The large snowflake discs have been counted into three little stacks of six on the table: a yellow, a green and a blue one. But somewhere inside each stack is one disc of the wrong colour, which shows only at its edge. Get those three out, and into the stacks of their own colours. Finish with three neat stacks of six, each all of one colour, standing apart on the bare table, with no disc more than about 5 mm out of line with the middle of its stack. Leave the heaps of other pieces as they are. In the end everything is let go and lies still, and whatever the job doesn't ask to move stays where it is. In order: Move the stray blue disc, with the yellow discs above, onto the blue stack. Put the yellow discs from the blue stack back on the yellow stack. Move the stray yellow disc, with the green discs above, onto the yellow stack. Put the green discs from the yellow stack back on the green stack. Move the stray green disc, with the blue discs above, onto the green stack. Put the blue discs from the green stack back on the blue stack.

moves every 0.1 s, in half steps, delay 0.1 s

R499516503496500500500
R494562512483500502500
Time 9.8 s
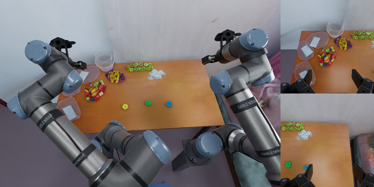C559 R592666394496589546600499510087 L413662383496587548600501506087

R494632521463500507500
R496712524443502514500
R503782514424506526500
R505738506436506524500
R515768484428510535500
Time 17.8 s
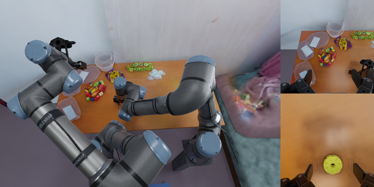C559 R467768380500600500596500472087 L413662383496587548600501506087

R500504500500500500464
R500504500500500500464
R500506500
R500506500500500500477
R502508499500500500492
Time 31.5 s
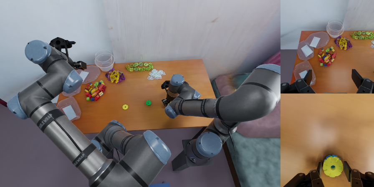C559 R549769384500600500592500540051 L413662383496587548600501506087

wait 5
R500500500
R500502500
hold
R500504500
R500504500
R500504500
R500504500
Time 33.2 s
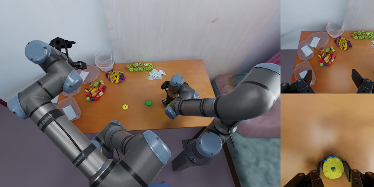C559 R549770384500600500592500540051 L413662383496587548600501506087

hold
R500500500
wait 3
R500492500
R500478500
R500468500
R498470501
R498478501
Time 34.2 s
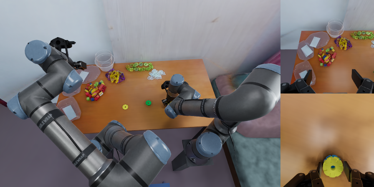C559 R549769384500600500592500540052 L413662383496587548600501506087

R498486501
R498492501
R498494501
R498496501
R498496501
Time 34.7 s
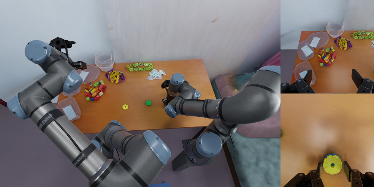C559 R549767384500600500592500540052 L413662383496587548600501506087

hold
hold
hold
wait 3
R500500500500510500488
R500500500500518500488
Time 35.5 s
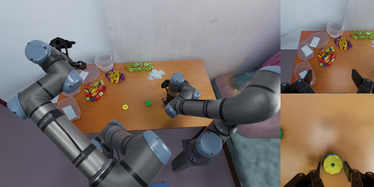C559 R549767384500600500592500540052 L413662383496587548600501506087

R500500500500542500488
R500500500500562500490
R500500500500578500500
R500500500500590500500
R500500500500590500500
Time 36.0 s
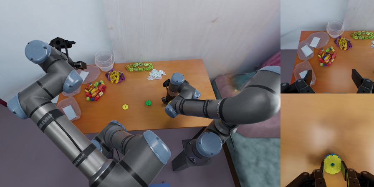C559 R549767384500600500598500517040 L413662383496587548600501506087

R500500500500588500500
R500500500500568500494
R500500500500548500494
R500500500500530500494
R500500500500518500490
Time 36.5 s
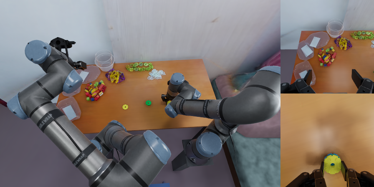C559 R549766384500600500597500478039 L413662383496587548600501506087

R500496500500510500500
R500490500
R500472500
R500454500
R500458500
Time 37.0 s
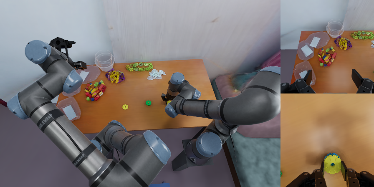C559 R549765384500600500596500472039 L413662383496587548600501506087

R500468500
R502482499
R502490499
hold
hold
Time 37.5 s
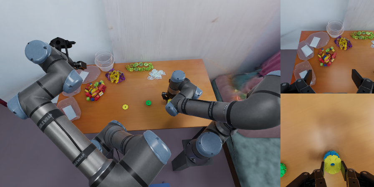C559 R549761384500600500596500472039 L413662383496587548600501506087

hold
R500504500
R500504500
R500504500
R500504500
hold
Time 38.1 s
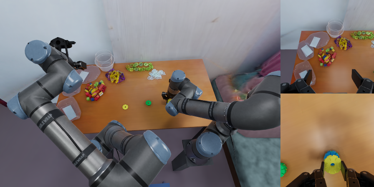C559 R549760384499600500596500472039 L413662383496587548600501506087

hold
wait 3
R478498506
R424492521
R339488536
R245488539
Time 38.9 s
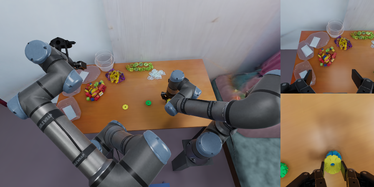C559 R546760385500600500596500472039 L413662383496587548600501506087

R274490529
R215498513
R285502502
R235510480
R298510478
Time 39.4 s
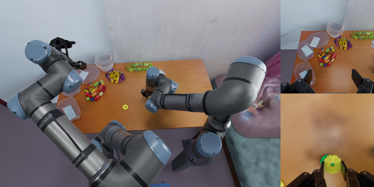C559 R510759389500600500596500472039 L413662383496587548600501506087

R264518457
R262524440
R288524438
R345518451
R403512465
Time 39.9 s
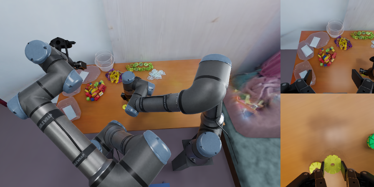C559 R476762383500600500596500472039 L413662383496587548600501506087

R448506481
R473502491
R487502495
R492500497
hold
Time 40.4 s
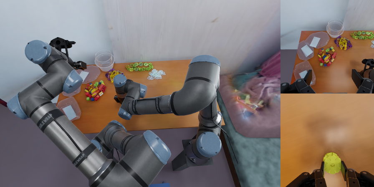C559 R467763380500600500596500472039 L413662383496587548600501506087

hold
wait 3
R503512501
R501534502
R501544502
R501540502
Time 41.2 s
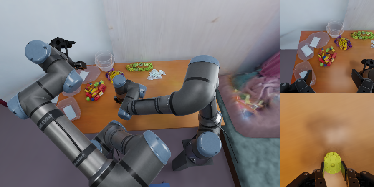C559 R466764379500600500596500472039 L413662383496587548600501506087

R503530501
R503518501
R503510501
R503506501
hold
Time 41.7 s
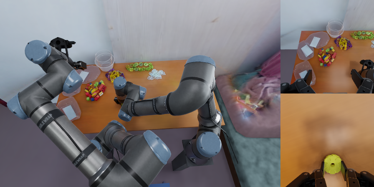C559 R466769379500600500596500472039 L413662383496587548600501506087

hold
R501500502500500500514
R501498502500500500513
R500498500500500500513
R500498500500500500513
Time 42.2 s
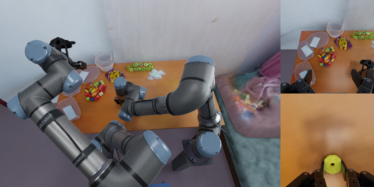C559 R467769380500600500596500472041 L413662383496587548600501506087

R500474500500500500508
R500450500
R498452501
R498460501
R498474501
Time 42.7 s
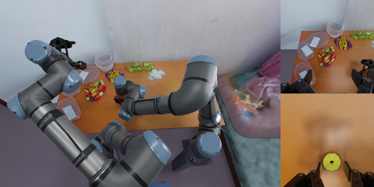C559 R467765380500600500596500472052 L413662383496587548600501506087

R498484501
R498490501
R498494501
R497496499
hold
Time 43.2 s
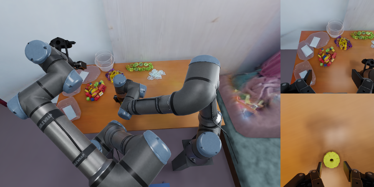C559 R467763380500600500596500472052 L413662383496587548600501506087

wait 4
R524500508
R588494526
R670490544
R743488551
R711492540
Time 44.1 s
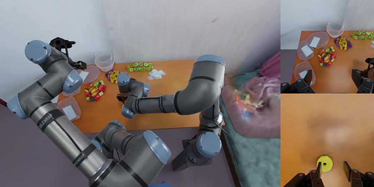C559 R476762382500600500596500472052 L413662383496587548600501506087

R718496528
R680500515
R632500507
R586502503
R547502501
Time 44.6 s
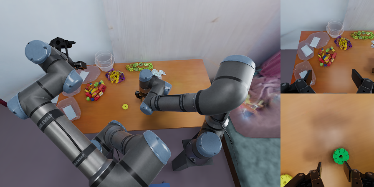C559 R505761387500600500596500472052 L413662383496587548600501506087

R525502501
R513502500
R507500501
hold
hold
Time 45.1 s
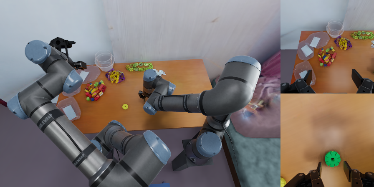C559 R510761387500600500596500472052 L413662383496587548600501506087

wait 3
R499518498
R499550498
R501568497
R501562497
R501544497
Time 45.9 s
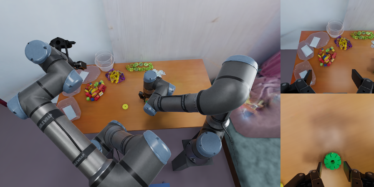C559 R510764387500600500596500472052 L413662383496587548600501506087

R501526497
R500514500
R500508500
R500504500
hold
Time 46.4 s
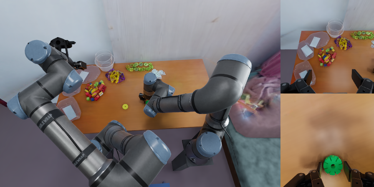C559 R510769387500600500596500472052 L413662383496587548600501506087

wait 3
R500500500
R500502500
hold
R500504500
hold
hold
R500504500
hold
hold
R500502500
R500502500
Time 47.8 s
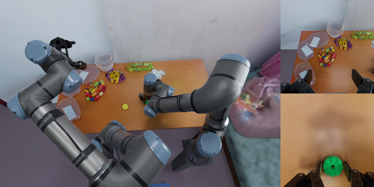C559 R510770387500600500596500472052 L413662383496587548600501506087

R500502500
R500502500
R500504500
R500500500
hold
R502498499
R502496499
R502494499
R502492499
R502492499
R500494500
R500496500
hold
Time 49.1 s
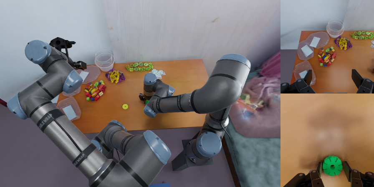C559 R510770387500600500596500472052 L413662383496587548600501506087

hold
R500500500
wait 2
R500502500
hold
R498504501
R500504500
R500506500
R500506500
R500504500
R500504500
R500504500
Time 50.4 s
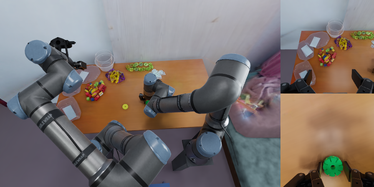C559 R510770387500600500596500472052 L413662383496587548600501506087

R500504500
R500504500
R500500500
hold
R500498500
hold
R500496500
R500494500
R500492500
R500492500
R498494501
R498494501
R498496501
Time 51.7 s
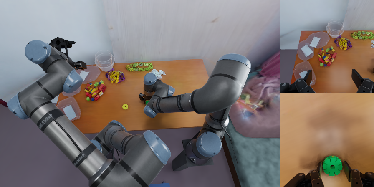C559 R510770387500600500596500472052 L413662383496587548600501506087

hold
hold
hold
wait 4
R500500500500490500488
R500500500500482500488
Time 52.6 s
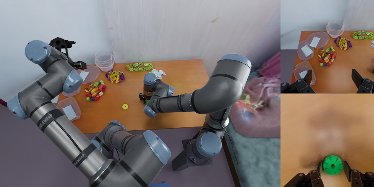C559 R510770387500600500596500472052 L413662383496587548600501506087

R500500500500458500488
R500500500500438500490
R500500500500422500500
R500500500500410500500
R500500500500410500500
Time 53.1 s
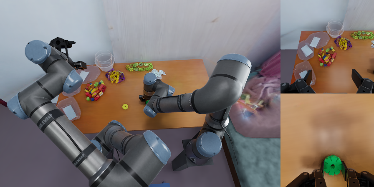C559 R510769387500600500600500495040 L413662383496587548600501506087

R500500500500412500500
R500500500500432500494
R500500500500452500494
R500500500500470500494
R500500500500482500490
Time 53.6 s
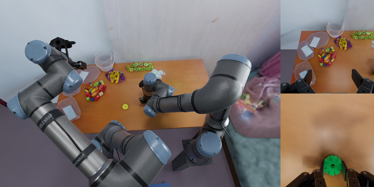C559 R510769387500600500595500533040 L413662383496587548600501506087

R500496500500490500500
R500490500500494500500
R500472500
R500454500
R500458500
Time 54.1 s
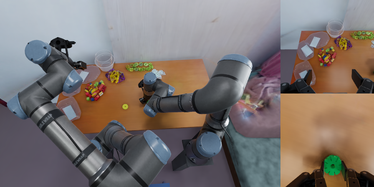C559 R510768387500600500592500540039 L413662383496587548600501506087

R500468500
R502482499
R500490500
hold
hold
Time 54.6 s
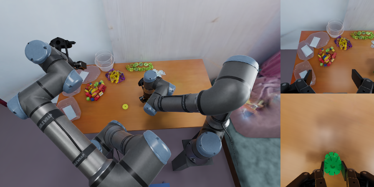C559 R510763387500600500592500540039 L413662383496587548600501506087

hold
R500504500
R500504500
R500504500
R502504499
R502504499
hold
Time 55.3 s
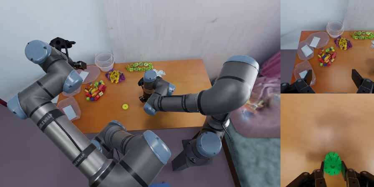C559 R510763387500600500592500540039 L413662383496587548600501506087

hold
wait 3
R474496501
R411492499
R326488489
R255486472
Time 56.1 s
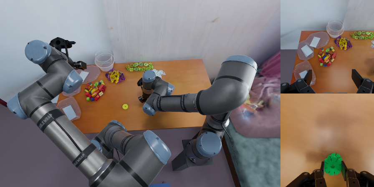C559 R506763387500600500592500540039 L413662383496587548600501506087

R288488471
R281492457
R321494456
R370496465
R415498477
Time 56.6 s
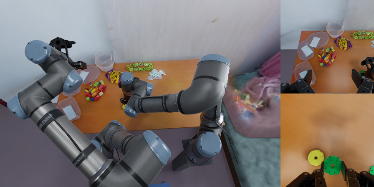C559 R475762382500600500592500540039 L413662383496587548600501506087

R454498487
R477500493
R489500496
R495500498
hold
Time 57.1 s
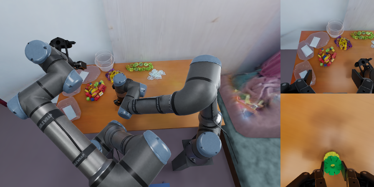C559 R467762380500600500592500540039 L413662383496587548600501506087

hold
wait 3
R501512502
R503534501
R503544501
R504540500
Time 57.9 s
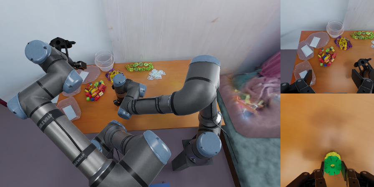C559 R466763380500600500592500540039 L413662383496587548600501506087

R503528501
R503516501
R503510501
R503506501
R503504501
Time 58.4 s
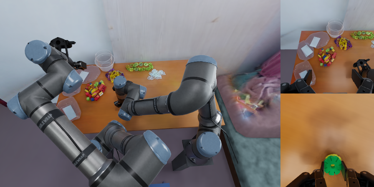C559 R467767380500600500592500540039 L413662383496587548600501506087

hold
hold
hold
R500500500500500500514
R500500500500500500513
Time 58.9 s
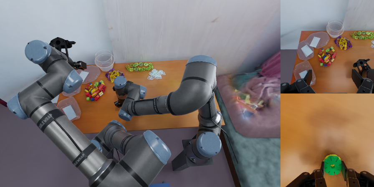C559 R467768380500600500592500540039 L413662383496587548600501506087

R500500500500500500513
R500502500500500500513
R500504500500500500508
hold
hold
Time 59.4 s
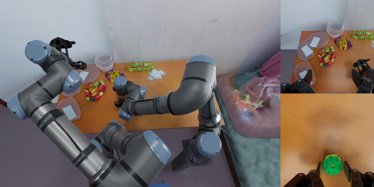C559 R467768380500600500592500540051 L413662383496587548600501506087

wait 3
R500498500
R500496500
R500494500
R500494500
R500494500
R498494501
R498494501
R498494501
R498496501
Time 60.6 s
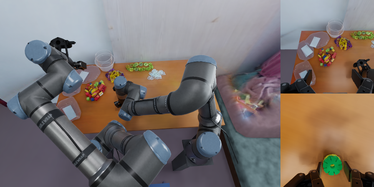C559 R467768380500600500592500540051 L413662383496587548600501506087

hold
hold
hold
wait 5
R500500500500510500488
R500500500500518500488
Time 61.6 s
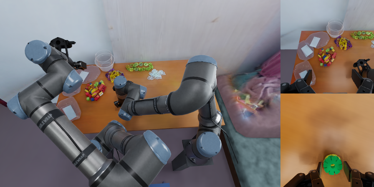C559 R467767380500600500592500540051 L413662383496587548600501506087

R500500500500542500488
R500500500500562500490
R500500500500580500500
R500500500500590500500
R500500500500590500500
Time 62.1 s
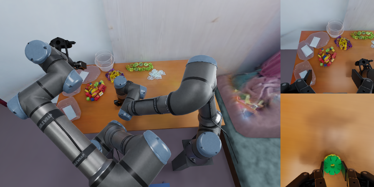C559 R467767380500600500598500518040 L413662383496587548600501506087

R500500500500588500500
R499500498500568500494
R499500498500550500494
R499500498500530500494
R499500498500518500490
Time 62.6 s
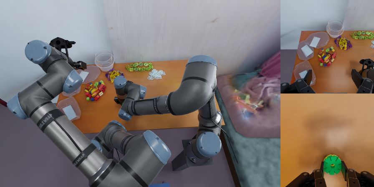C559 R467767380500600500597500478039 L413662383496587548600501506087

R499496498500510500490
R499490498
R499472498
R499454498
R500458500
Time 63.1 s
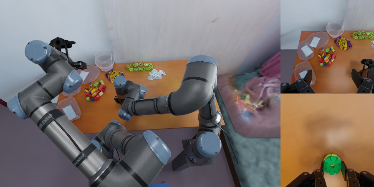C559 R467766380500600500596500471039 L413662383496587548600501506087

R500466500
R500480500
R500488500
R500494500
R500496500
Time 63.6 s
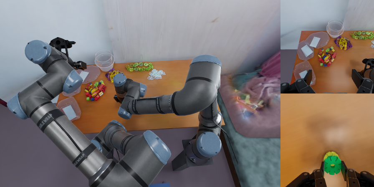C559 R467762380500600500596500471039 L413662383496587548600501506087

hold
hold
hold
hold
R524502508
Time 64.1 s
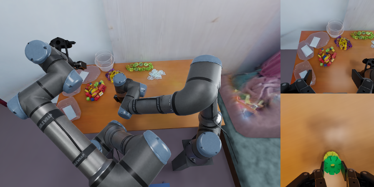C559 R467761380500600500596500472039 L413662383496587548600501506087

R587504524
R671508542
R741514548
R709512537
R717516526
R680514513
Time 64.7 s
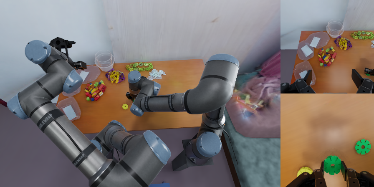C559 R490762386500600500596500472039 L413662383496587548600501506087

R631512505
R585508501
R547506500
R524504499
R511502499
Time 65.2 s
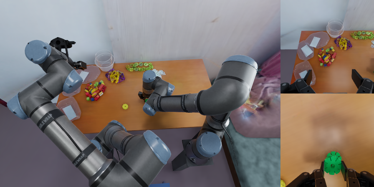C559 R509763387500600500596500472039 L413662383496587548600501506087

R504502500
hold
hold
hold
hold
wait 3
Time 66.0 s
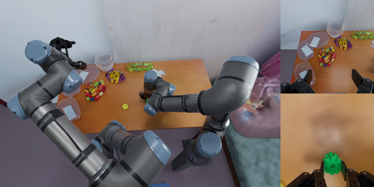C559 R510764387500600500596500472039 L413662383496587548600501506087

hold
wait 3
R502512499
R500534500
R500544500
R500540500
